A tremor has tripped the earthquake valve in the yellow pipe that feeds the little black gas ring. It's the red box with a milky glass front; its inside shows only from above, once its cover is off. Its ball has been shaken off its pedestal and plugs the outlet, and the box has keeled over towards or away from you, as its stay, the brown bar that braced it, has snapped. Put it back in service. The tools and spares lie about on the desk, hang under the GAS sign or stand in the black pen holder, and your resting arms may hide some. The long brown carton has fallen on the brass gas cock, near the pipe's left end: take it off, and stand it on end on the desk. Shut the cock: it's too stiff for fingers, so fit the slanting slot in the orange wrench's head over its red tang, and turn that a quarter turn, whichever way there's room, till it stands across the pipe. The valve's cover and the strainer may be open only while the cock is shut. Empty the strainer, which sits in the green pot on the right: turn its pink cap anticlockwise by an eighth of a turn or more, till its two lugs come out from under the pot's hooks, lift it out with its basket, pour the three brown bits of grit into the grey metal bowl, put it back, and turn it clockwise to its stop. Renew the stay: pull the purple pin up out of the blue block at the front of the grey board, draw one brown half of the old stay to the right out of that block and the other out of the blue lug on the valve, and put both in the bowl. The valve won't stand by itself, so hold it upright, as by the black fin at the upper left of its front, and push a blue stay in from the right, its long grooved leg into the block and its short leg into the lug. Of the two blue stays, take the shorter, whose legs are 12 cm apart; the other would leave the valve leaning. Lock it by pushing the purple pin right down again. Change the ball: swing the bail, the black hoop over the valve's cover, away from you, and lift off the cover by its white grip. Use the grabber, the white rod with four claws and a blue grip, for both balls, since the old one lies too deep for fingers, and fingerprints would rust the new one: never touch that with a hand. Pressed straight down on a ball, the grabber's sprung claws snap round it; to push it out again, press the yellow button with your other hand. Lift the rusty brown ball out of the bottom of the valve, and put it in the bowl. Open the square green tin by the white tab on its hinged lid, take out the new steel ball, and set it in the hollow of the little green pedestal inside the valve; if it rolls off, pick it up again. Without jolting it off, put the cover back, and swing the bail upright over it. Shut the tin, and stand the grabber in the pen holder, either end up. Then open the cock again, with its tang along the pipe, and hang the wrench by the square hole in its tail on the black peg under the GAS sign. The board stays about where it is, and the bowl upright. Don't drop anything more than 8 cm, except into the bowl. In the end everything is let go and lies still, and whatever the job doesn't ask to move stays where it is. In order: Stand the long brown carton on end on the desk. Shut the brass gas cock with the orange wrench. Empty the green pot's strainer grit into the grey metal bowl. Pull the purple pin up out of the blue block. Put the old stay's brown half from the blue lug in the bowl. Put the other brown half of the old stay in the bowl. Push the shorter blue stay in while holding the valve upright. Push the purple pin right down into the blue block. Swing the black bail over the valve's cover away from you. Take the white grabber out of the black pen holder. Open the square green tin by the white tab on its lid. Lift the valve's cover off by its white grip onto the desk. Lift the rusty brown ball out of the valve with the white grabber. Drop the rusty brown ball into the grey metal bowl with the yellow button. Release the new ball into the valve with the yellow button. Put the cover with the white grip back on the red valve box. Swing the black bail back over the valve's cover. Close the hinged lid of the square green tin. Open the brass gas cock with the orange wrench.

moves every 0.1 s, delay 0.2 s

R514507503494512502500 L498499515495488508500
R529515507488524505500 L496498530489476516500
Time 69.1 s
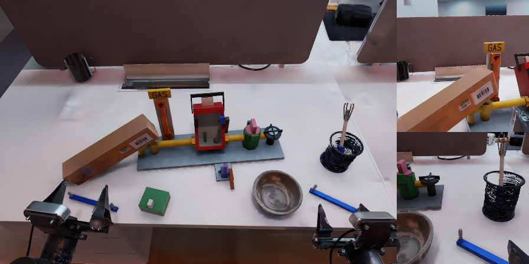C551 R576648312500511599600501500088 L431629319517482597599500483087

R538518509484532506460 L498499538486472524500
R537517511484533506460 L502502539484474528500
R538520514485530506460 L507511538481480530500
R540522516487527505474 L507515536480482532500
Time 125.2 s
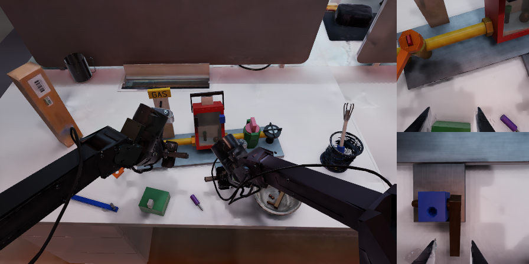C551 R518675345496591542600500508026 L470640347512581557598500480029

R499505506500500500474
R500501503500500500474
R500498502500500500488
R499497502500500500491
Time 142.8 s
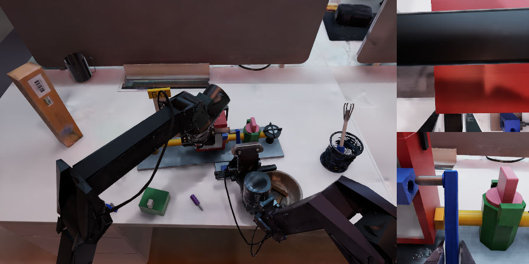C551 R522659362489512599599499511010 L492649364497589546600499508012

R490502498 L500498505
R490502498 L500498505
R488502498499499500491 L500498505
R485501498 L500498505
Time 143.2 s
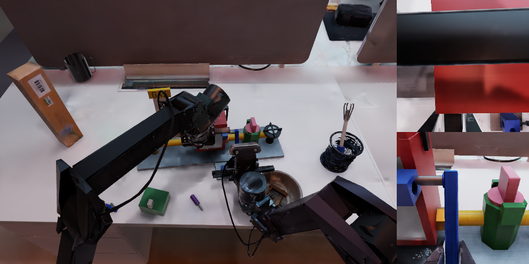C551 R522659362493512599600500508010 L492649364497589546600499508012

R485501498499497500491 L500498505
R482501498499496500491 L500498505
R479501497499495501491 L500498505
R500500500500500500491 L500500500500500500500
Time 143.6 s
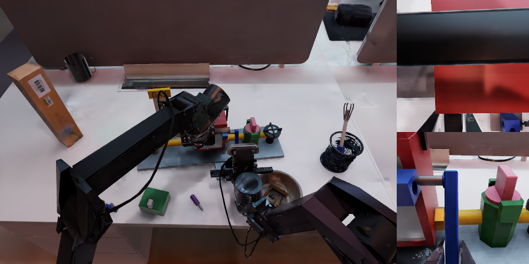C551 R522659362498512599600499502010 L492649364497589546600499508012

R500500500500500500491
hold
hold
R498500500
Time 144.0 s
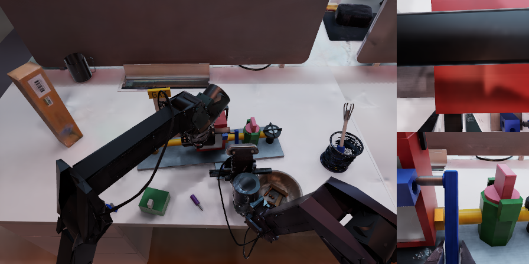C551 R521660362499512599600500501010 L492649364497589546600499508012

R498500500500497500491 L500500500500500500490
R497500501500495500491
R498500501500493500491 L499499500498500500490
R498500501500492499491 L499499500497500500490
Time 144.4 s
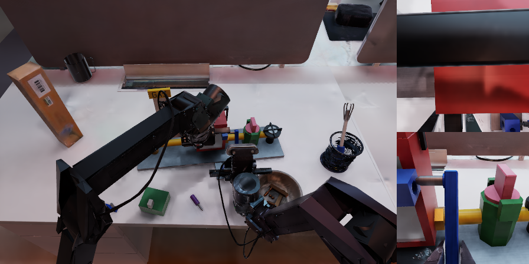C551 R521660362497512599600500503010 L492649364497589546600499508012

R499500501499493499491 L499499500496500500490
R500500501499495499491 L499498501495500500490
R499501500499496499491 L499497501496500500490
L499498501
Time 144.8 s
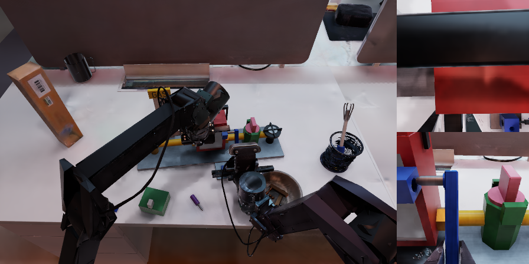C551 R522660363491512599600500509010 L492649365497591542600499508012

hold
hold
hold
hold
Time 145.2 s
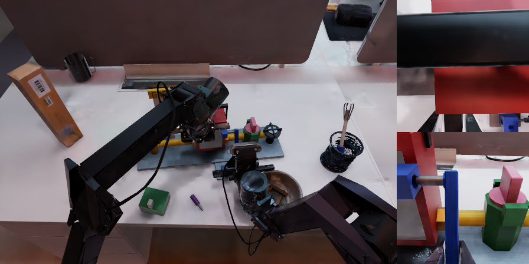C551 R522660363490513599599500510010 L492649365497591540600499508012

hold
hold
R499500499
R499500498
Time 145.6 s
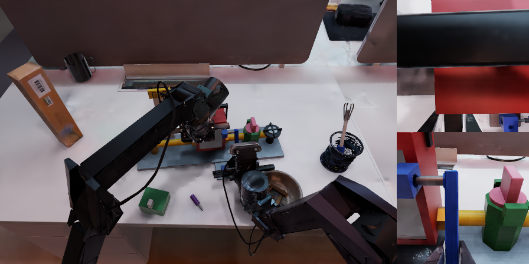C551 R522660363489513599599500511010 L492649365497591540600499508012

R497500498
R494500498
R492500498500501501491
R489500497
R489500498
